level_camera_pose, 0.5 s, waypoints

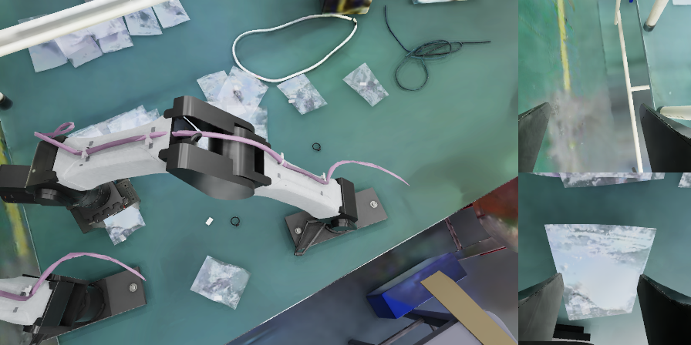R -286 682 188, -10 97 21, 84 -3 54, 70. L -667 389 180, -29 54 79, 94 2 34, 87. Camera 709, 1 92 38, 100 -1 0
R429670297490597521584497554070 L333597295471554579594502534087

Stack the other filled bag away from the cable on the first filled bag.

R443658287483597518569499572064
